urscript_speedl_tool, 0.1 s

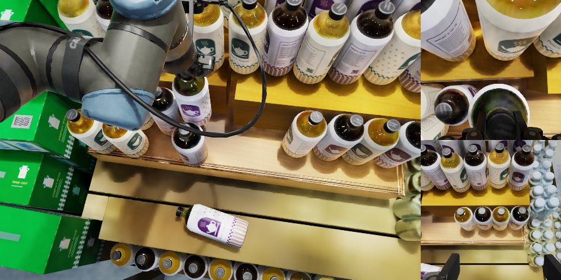R 331 249 60, 6 88 48, 99 2 -15, 88. L -84 535 334, 4 97 25, 99 0 -15, 31. Camera 953, -6 95 32, 100 6 0

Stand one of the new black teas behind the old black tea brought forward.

speedl(in_tool([0.000, 0.000, 0.000, 0.00, 0.00, 0.00]), a=5) # right
rq_move(0) # right
speedl(in_tool([-0.009, 0.000, 0.056, 0.00, 0.00, 0.00]), a=5) # left
rq_move(255) # left
